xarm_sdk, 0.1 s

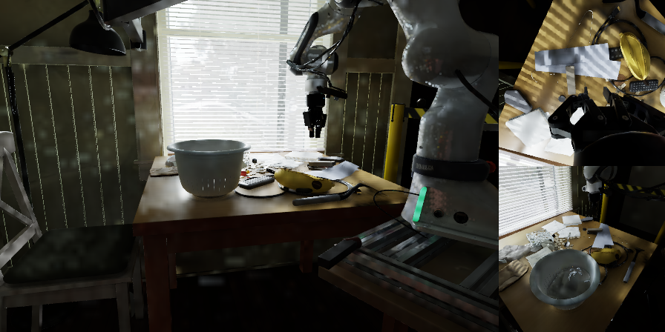R 582 -278 162, -13 11 -99, -10 99 12, 42. Camera -257 727 322, 76 -61 -22, -62 -78 1
arm.set_servo_cartesian([582.5, -277.8, 161.5, 173.0, -6.9, -173.3])
arm.set_gripper_position(411)

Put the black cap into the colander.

arm.set_servo_cartesian([646.7, -340.5, 116.6, 177.5, -3.0, -185.2])
arm.set_gripper_position(404)
